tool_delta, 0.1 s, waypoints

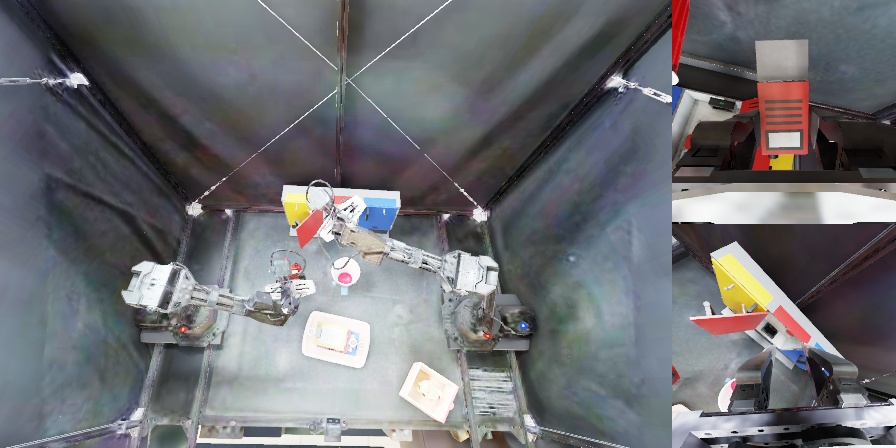R 20 833 456, -8 73 68, 72 -44 55, 40. L -123 992 300, 5 65 76, -98 18 -9, 40. Camera 1139, 1 90 44, 100 -1 0

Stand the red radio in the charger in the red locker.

R494528482525492486499 L467462526501483505460
